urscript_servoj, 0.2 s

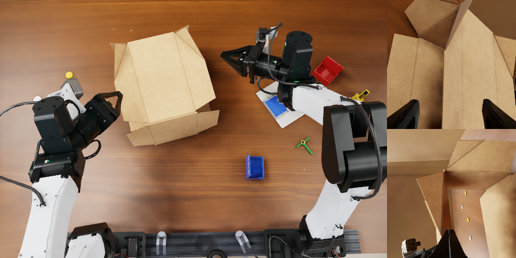R joints 5 115 62 31 -58 70, 464 -62 162, 41 89 -21, -10 -18 -98, 0. L joints 10 63 34 -8 29 -40, 330 218 187, 77 -38 -52, 18 -64 74, 55. Camera 32 32 908, 30 -1 -95, -2 -100 0
servoj([0.0958, 2.0114, 1.0818, 0.5435, -1.0062, 1.2212]) # right
rq_move(255) # right
servoj([0.1676, 1.0939, 0.5934, -0.1326, 0.5054, -0.7024]) # left
rq_move(104) # left

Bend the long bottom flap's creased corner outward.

servoj([0.1088, 1.9939, 1.0708, 0.5589, -1.0607, 1.2340]) # right
servoj([0.1692, 1.0910, 0.6047, -0.1302, 0.5140, -0.6998]) # left
rq_move(103) # left
